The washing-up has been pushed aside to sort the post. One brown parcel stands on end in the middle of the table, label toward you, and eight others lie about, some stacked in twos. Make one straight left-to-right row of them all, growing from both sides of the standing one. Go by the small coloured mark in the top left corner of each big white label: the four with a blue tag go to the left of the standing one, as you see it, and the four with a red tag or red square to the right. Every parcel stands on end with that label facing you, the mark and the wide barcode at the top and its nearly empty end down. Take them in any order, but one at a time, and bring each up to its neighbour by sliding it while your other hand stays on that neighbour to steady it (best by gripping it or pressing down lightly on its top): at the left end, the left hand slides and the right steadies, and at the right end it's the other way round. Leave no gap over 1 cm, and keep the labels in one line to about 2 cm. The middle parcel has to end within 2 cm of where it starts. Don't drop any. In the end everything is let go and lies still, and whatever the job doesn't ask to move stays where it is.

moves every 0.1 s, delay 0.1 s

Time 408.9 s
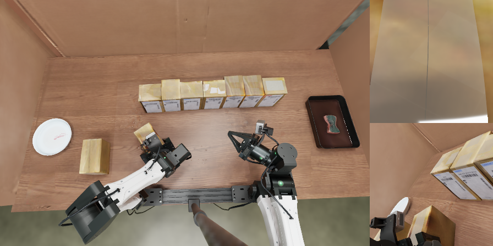C571 R537671296422509562549571551000 L463715295460570558584503555093

L500479522494500488500
L499475527490501485500
L498477525487503486500
L498489517482506487500
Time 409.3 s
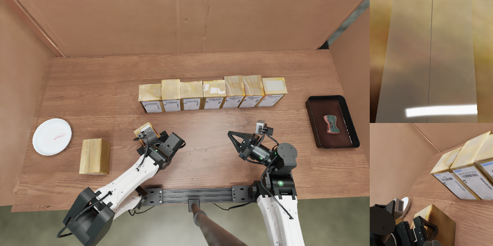C571 R537671296422509562549571551000 L459710302465579550581499559093

L499497514480506487500
L502503511478507485500
L504505510479506484500
L507502508480506482500
